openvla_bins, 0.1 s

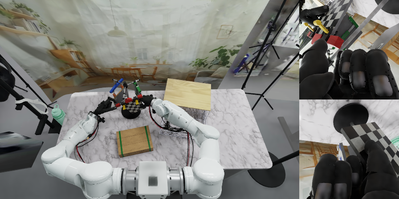R -71 42 1282, -77 48 42, 16 78 -61, 5, tips 11 -133 188, 20 -139 178, 11 -119 114, 15 -111 103, 21 -115 96. L -242 40 1220, 98 -1 20, -12 -84 53, 32, tips -31 135 201, -22 166 201, -11 118 119, -7 115 105, 2 117 92. Camera 1290, -3 -56 -83

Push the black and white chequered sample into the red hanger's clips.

128 128 128 128 128 128 0 128 128 128 128 128 128 128 128 128 128 128 128 128 128 128 129 129 124 127 129 128 137 125 125 129 125 132 129 128 128 128 128 128 128 128 128 128
